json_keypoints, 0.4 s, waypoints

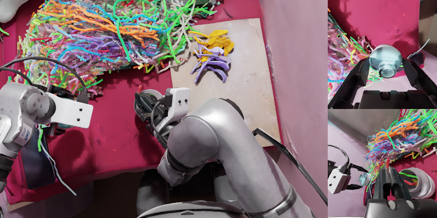R 271 79 150, 78 55 -29, 16 -62 -77, 4. L 253 257 133, -1 1 -100, -96 29 1, 67. Camera 156 -17 718, 14 8 -99, -10 -99 -10
{"right": {"points": [176.6, 13.6, 184.9, 269.0, 86.9, 159.5, 272.6, 72.0, 141.2]}, "left": {"points": [254.1, 255.6, 253.1, 211.0, 269.8, 133.7, 294.6, 244.1, 132.5]}}

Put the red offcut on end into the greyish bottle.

{"right": {"points": [173.7, 8.1, 163.4, 262.9, 84.0, 135.4, 266.4, 71.0, 119.4]}, "left": {"points": [254.1, 255.6, 253.1, 217.1, 267.9, 133.6, 288.6, 245.9, 132.7]}}
